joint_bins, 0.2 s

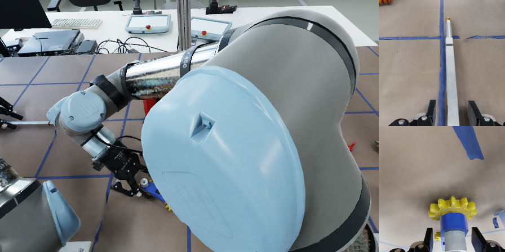R joints 141 -44 74 -75 -98 -6, 254 105 30, -35 -62 -70, 87 -50 1, 51. L joints -39 -134 -79 -97 64 -208, 536 639 23, -1 -73 -69, -100 2 0, 42. Camera -16 -11 612, 65 0 -76, -2 -100 -2

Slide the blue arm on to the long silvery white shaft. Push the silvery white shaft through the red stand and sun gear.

128 128 128 128 128 128 28 128 128 128 128 128 128 7
